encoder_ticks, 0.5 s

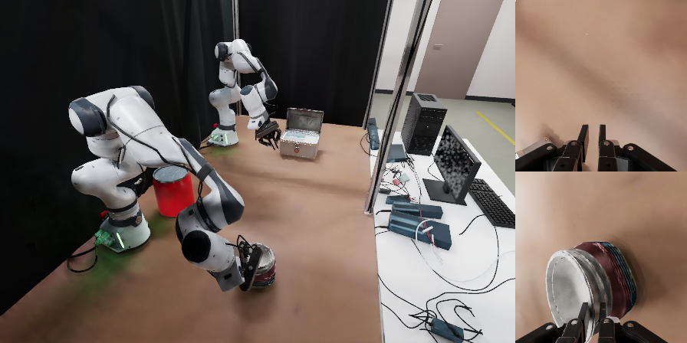R joints -25 20 4 -119 42 123 -41, 549 -603 134, 10 58 -81, -12 -80 -59, 15. L joints -29 12 -23 -116 37 125 -14, 458 126 227, 37 22 -90, -77 -47 -43, 14. Camera 782 -1179 875, -27 82 -51, 95 31 0
1759,2271,2092,689,2522,3443,1581,15,1719,2182,1784,724,2472,3474,1884,14

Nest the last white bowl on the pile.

1759,2291,2093,693,2527,3458,1568,14,1719,2182,1784,724,2472,3474,1884,15
